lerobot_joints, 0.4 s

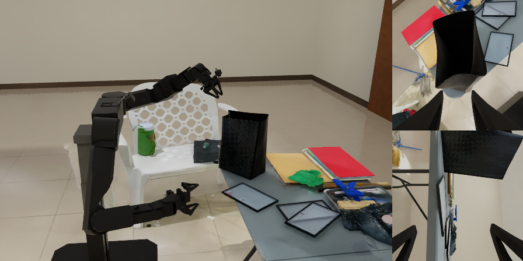R joints 6 36 26 -102 61 -9 -5, 500 -165 60, 83 56 0, 0 0 100, 99. L joints 88 -45 -56 92 75 1 -82, 658 216 435, 63 -28 -73, -59 -78 -21, 38. Torso joints 100. Base. Camera 345 -1742 958, 9 93 -34, 100 -10 0
{"right_j1.pos": 5.6, "right_j2.pos": 35.6, "right_j3.pos": 26.2, "right_j4.pos": -102.2, "right_j5.pos": 61.2, "right_j6.pos": -9.2, "right_j7.pos": -5.0, "right_grip.pos": 99, "left_j1.pos": 88.3, "left_j2.pos": -45.3, "left_j3.pos": -56.4, "left_j4.pos": 92.4, "left_j5.pos": 74.8, "left_j6.pos": 1.3, "left_j7.pos": -81.7, "left_grip.pos": 38, "t1.pos": 100.0, "forward.pos": 0.0, "left.pos": 0.0, "turn_left.pos": 0.0}

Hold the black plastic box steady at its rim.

{"right_j1.pos": 5.6, "right_j2.pos": 35.6, "right_j3.pos": 26.2, "right_j4.pos": -102.2, "right_j5.pos": 61.2, "right_j6.pos": -9.2, "right_j7.pos": -5.0, "right_grip.pos": 99, "left_j1.pos": 88.3, "left_j2.pos": -45.3, "left_j3.pos": -56.4, "left_j4.pos": 92.4, "left_j5.pos": 74.7, "left_j6.pos": 1.3, "left_j7.pos": -81.7, "left_grip.pos": 38, "t1.pos": 100.0, "forward.pos": 20.3, "left.pos": 3.5, "turn_left.pos": 0.0}
